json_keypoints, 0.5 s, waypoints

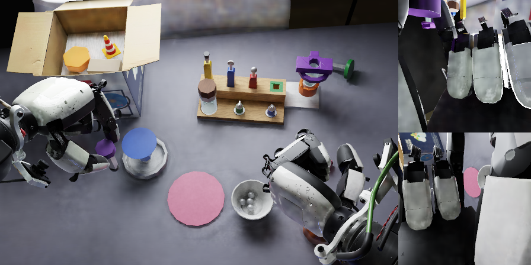R 409 -141 146, 64 -24 -73, -31 -95 4, 40, tips 39 104 69, 43 39 74, 22 73 5, 37 71 -9, 48 71 -25. L 411 179 148, -22 -83 -51, 97 -24 -3, 26, tips 45 -96 70, 44 -44 73, 22 -72 11, 34 -72 -3, 47 -70 -18. Camera 136 -7 712, 47 7 -88, 1 -100 -8
{"right": {"points": [331.6, -112.2, 233.8, 417.8, -112.2, 145.2, 399.5, -168.9, 147.4], "thumb": [39.4, 103.6, 68.9], "index": [42.9, 39.4, 74.1], "middle": [22.1, 73.5, 4.7], "ring": [36.7, 71.4, -9.1], "little": [48.3, 70.5, -25.3]}, "left": {"points": [438.4, 279.0, 209.2, 433.9, 173.8, 147.2, 389.1, 185.1, 148.5], "thumb": [44.6, -96.4, 69.5], "index": [44.1, -43.8, 72.6], "middle": [21.9, -72.3, 10.9], "ring": [34.5, -71.7, -3.3], "little": [47.1, -70.1, -18.2]}}

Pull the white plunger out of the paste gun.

{"right": {"points": [331.8, -112.4, 233.9, 419.0, -109.5, 145.2, 398.8, -171.9, 147.6], "thumb": [39.4, 103.3, 68.9], "index": [42.9, 39.7, 74.0], "little": [48.3, 70.5, -25.4]}, "left": {"points": [403.0, 300.4, 175.3, 390.8, 195.3, 116.3, 359.2, 204.2, 116.1], "thumb": [44.6, -96.6, 69.6]}}
